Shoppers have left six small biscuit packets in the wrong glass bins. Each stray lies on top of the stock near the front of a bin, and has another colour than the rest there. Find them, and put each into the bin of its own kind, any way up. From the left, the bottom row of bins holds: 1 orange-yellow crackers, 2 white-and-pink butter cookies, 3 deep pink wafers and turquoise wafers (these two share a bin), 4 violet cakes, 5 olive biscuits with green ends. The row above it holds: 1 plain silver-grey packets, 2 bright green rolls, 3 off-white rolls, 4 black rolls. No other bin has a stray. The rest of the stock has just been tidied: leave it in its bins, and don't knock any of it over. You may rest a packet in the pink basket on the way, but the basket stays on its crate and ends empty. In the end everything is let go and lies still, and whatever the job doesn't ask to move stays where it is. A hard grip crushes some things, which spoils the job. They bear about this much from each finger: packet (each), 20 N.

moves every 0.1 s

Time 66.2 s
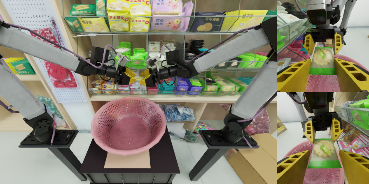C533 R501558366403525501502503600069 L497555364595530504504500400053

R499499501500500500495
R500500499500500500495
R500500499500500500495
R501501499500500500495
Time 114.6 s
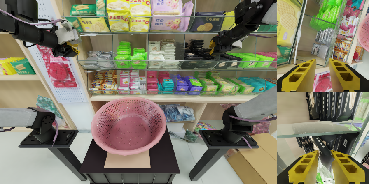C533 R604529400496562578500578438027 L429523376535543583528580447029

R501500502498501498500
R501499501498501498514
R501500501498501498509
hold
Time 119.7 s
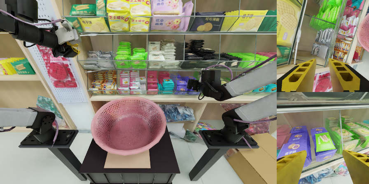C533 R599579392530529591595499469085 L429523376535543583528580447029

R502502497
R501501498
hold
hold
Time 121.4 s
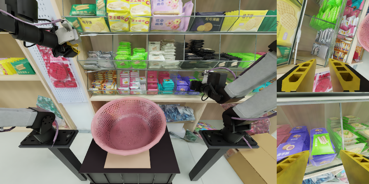C533 R603582396520526594598502479071 L429523376535543583528580447029

R495501511502491501495
R496501512502492501495
R496500514502494501495
R497498517503495501495
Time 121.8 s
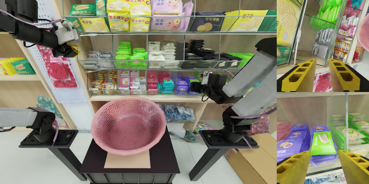C533 R603585398515528595599502484064 L429523376535543583528580447029

R497497520504496501500
R499496523504497501500
R499494518504498501500
R499491514505498501495
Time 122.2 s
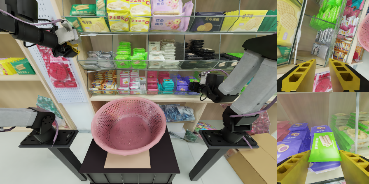C533 R602586402513528595599503485061 L429523376535543583528580447029

R500491510505498501495
R500494508503498501495
R499494507502498500495
R499495507502498500495
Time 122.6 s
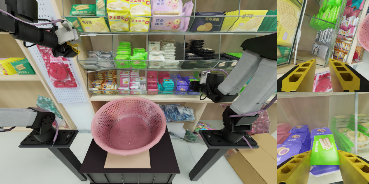C533 R603585403513525596599503486053 L429523376535543583528580447029

R499496506502499500495
R499499503501499500495
hold
hold
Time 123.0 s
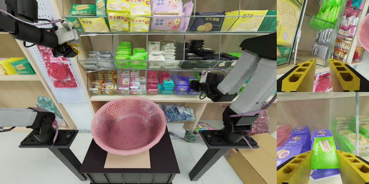C533 R603584404512524596599503487050 L429523376535543583528580447029

hold
R500500500500500500495
R500500500500500500508
hold
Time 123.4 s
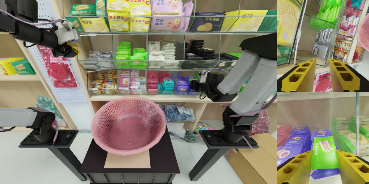C533 R602584404512524596599503487050 L429523376535543583528580447029

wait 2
R500497497
R500492494
R499489491
R499488489
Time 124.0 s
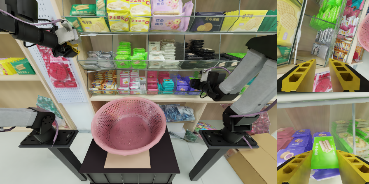C533 R602579404511521597599504488050 L429523376535543583528580447029

R499497490497501500500
R500507491495501500500
R501513492494501500500
R501511493495501500500
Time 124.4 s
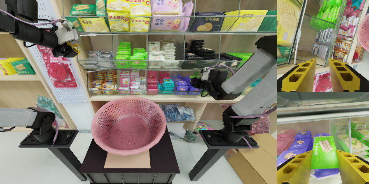C533 R602578403511521597599504488050 L429523376535543583528580447029

R501509493496501500500
R501507494497501500500
R501505495
R501503497
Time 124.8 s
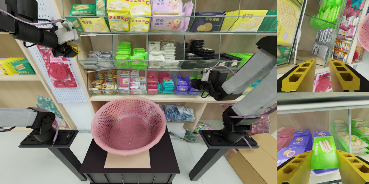C533 R602580401512524596599503487050 L429523376535543583528580447029

R501501498
hold
hold
hold
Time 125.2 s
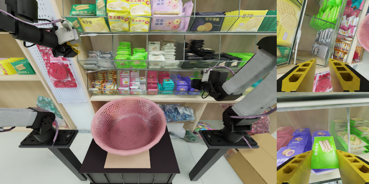C533 R603580401512524596599503486050 L429523376535543583528580447029

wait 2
R490493494501500500500
R480486488502500499500
R471482482502500498500
R472486480501502498500
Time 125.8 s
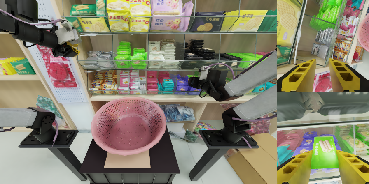C533 R593573398508518598600503492050 L429523376535543583528580447029

R478495480498504498500
R480502478496504497500
R480503477496504497500
R477501476497502497500
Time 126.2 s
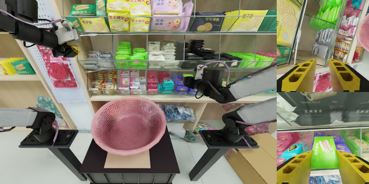C533 R582569391504516599600502496050 L429523376535543583528580447029

R487503483497504497500
R487500484497503497500
R483496484498502498500
R473489481500500499500
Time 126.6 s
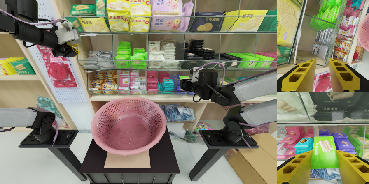C533 R573570384501518598600498500050 L429523376535543583528580447029

R479487488
R480484490501502500500
R479482489501502499500
R471480486502500499500
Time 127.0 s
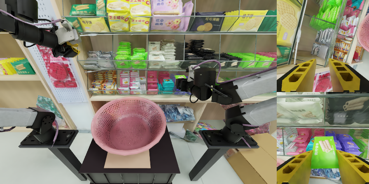C533 R564565379496516599600498504050 L429523376535543583528580447029

R477484490
R471479489501500499500
R462471486502500499500
R448460482503497500500
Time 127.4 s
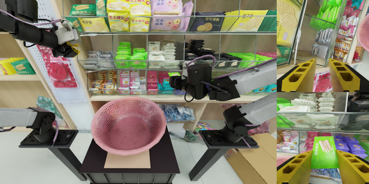C533 R550558373490514598599498510050 L429523376535543583528580447029

R447457483503498500500
R451457487502501498500
R451457490502502498500
R450457495502502497500
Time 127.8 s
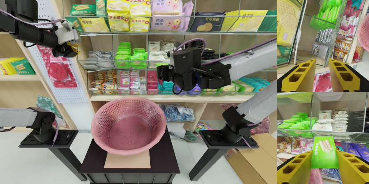C533 R531542368485511598599500515050 L429523376535543583528580447029

R450458498501501496500
R449459503501501496500
R447458505501501495500
R452468509501501494500
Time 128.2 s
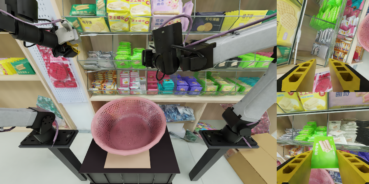C533 R513527369484509598599503515050 L429523376535543583528580447029

R458477512500501493500
R463484514500500492500
R473490512500500492500
R472493517499500493500
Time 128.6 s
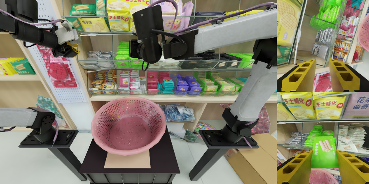C533 R501520371484508598599501516050 L429523376535543583528580447029

R470495525499500493500
R464494531499500494500
R472500525499500494500
R474506526498499493500
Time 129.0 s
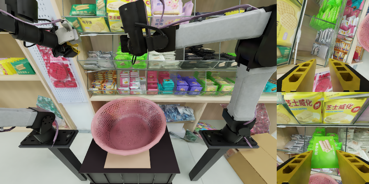C533 R492517378486509599599500514050 L429523376535543583528580447029

R474508530498499493500
R476508530498499494500
R477513533498499494500
R478516533498499494500
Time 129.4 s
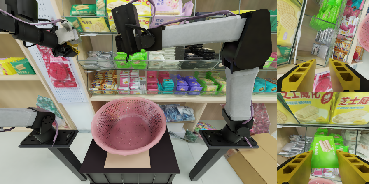C533 R486518387487510599599498513050 L429523376535543583528580447029

R477516535498499495500
R479516534498499495500
R484514526498499495500
R487513522499498495500
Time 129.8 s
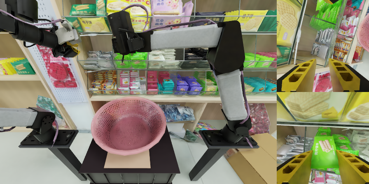C533 R481521395488511599599497513050 L429523376535543583528580447029

R489512520499498496500
R490511521499499496500
R490510520
R492510518499499497500
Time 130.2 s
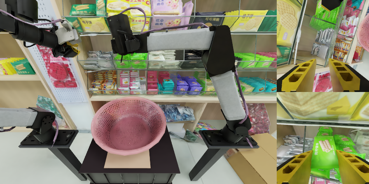C533 R479522399487512598599496513050 L429523376535543583528580447029

R494511516499499497500
R495511515499499497500
R495511516499499497500
R495511516
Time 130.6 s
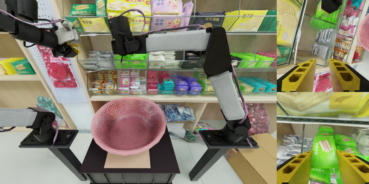C533 R478524402487512598599495514050 L429523376535543583528580447029

R495510515
R495508512
R495506510
R496505508500499498514
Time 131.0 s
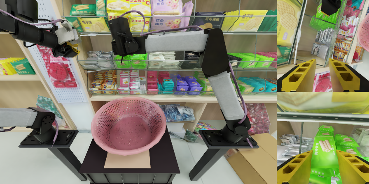C533 R478525403487513598599495514053 L429523376535543583528580447029

R496506508500500498511
R496506508500500498506
R496506508
R497506507
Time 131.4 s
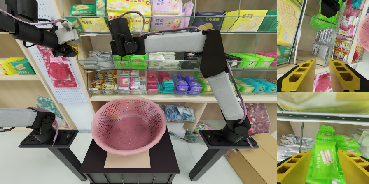C533 R478525404487513598599494514062 L429523376535543583528580447029

R499505505
R499502502
hold
hold
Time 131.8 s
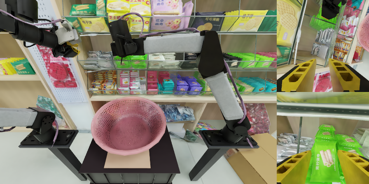C533 R477526405487513598599493514062 L429523376535543583528580447029

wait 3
R501497490
R502494480
R508488469499499500500
R515482459499498500500
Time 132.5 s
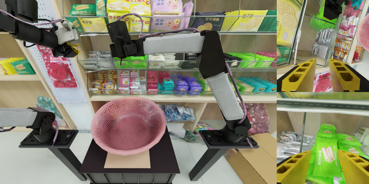C533 R476528402486514598598491516062 L429523376535543583528580447029

R519475459499498501500
R532465465499496503500
R541464472497494503500
R544471476496493501500
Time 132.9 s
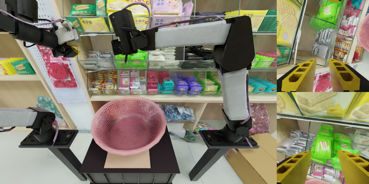C533 R483521391480516597597491522062 L429523376535543583528580447029

R543476475495490501500
R543484475494489500500
R541492476494489499500
R536495477494490499500
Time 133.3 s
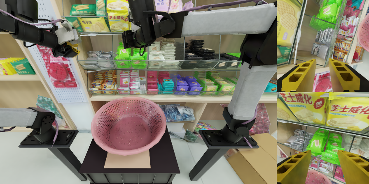C533 R495514384470519593594492532062 L429523376535543583528580447029

R532497480495491500500
R528500483495492499500
R525502486496493499500
R522501489496495499500
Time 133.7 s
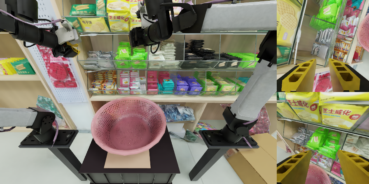C533 R501513379463522590591493540062 L429523376535543583528580447029

R517502493497497499500
R516502493497498500500
R516503493498498499500
R518503493
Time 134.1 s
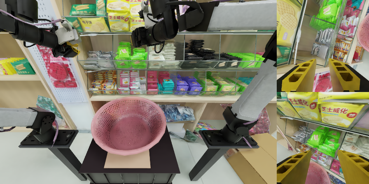C533 R503513378460524588590493543062 L429523376535543583528580447029

R519500493498498500500
R519499493
R518499494
R515501495
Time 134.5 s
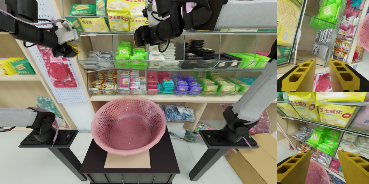C533 R506512376458524588589494544062 L429523376535543583528580447029

R513502497
R511503497
R511503497
R511503498
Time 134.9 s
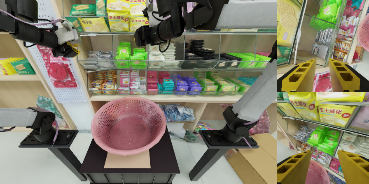C533 R506513376458525587589493545062 L429523376535543583528580447029

R511502498
R509500498
R506499499
R503501499
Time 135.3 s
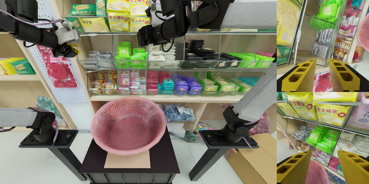C533 R509512376458525587589494544062 L429523376535543583528580447029

R501503500
R500502501
hold
hold
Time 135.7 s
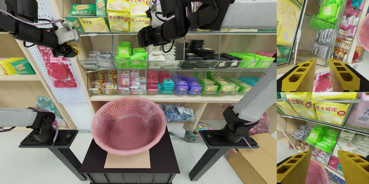C533 R509513376459526587590494544062 L429523376535543583528580447029

hold
hold
hold
hold
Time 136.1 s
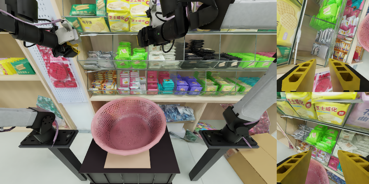C533 R509513376459526587590494544062 L429523376535543583528580447029

hold
hold
hold
hold
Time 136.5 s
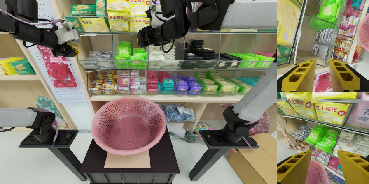C533 R509513376459526587590494544062 L429523376535543583528580447029

hold
hold
hold
hold
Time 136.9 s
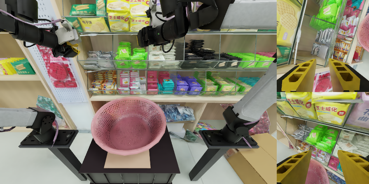C533 R509513376459526587590494544062 L429523376535543583528580447029

done
